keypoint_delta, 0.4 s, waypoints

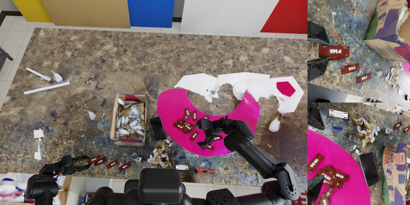R 246 1120 290, -49 87 1, 2 0 100, 95. L -395 1212 150, 62 72 29, 42 0 -91, 27. Camera 1280, 0 91 41, 100 0 0

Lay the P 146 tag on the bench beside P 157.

R500500500500500500500500500 L448551503490501524498501496
